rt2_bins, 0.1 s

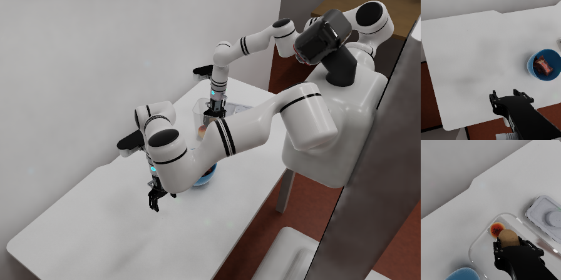R 442 -147 75, 8 3 -100, -49 -87 -6, 51. L 322 300 153, -1 0 -100, -16 -99 0, 62. Camera -136 744 1006, 40 -60 -70, -83 -56 0

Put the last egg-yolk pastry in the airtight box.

0 127 128 128 128 128 128 73 128 128 128 128 128 128 0
